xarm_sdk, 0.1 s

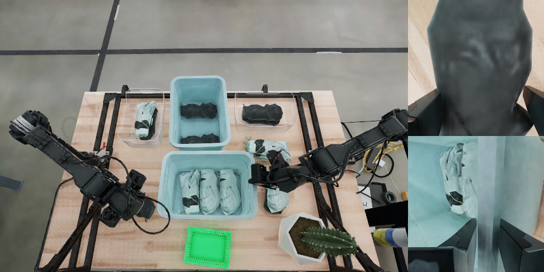R -88 -149 174, 3 68 -73, -2 -73 -68, 16. L -139 278 100, -5 -11 -99, -88 48 -1, 62. Camera -260 7 934, 41 1 -91, 0 -100 -1
right.set_servo_cartesian([-87.5, -148.7, 173.9, -136.9, -0.6, -1.8])
right.set_gripper_position(166)
left.set_servo_cartesian([-139.0, 277.7, 99.5, -179.7, -7.1, -118.8])
left.set_gripper_position(659)

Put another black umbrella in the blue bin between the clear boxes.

right.set_servo_cartesian([-87.5, -148.8, 173.9, -136.8, -0.6, -1.8])
right.set_gripper_position(0)
left.set_servo_cartesian([-133.8, 277.6, 114.1, -179.5, -7.5, -118.1])
left.set_gripper_position(228)
